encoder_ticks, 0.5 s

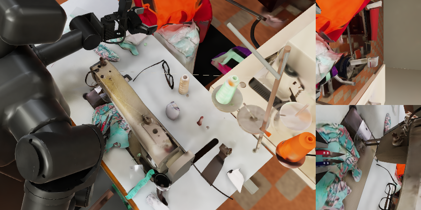R joints 45 -20 35 -100 9 -10 -12, 132 -10 38, 74 47 -47, 54 -84 0, 31. L joints 0 9 -4 -89 9 12 -5, 569 225 150, 95 -16 -26, -16 -99 3, 107. Camera 48 -454 1085, 27 33 -90, 78 -63 0
2562,1824,2446,909,2150,1932,1911,31,2045,2155,1998,1038,2151,2185,1994,107

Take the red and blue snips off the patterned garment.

2562,1824,2446,910,2149,1931,1911,9,2045,2155,1998,1038,2151,2185,1994,107
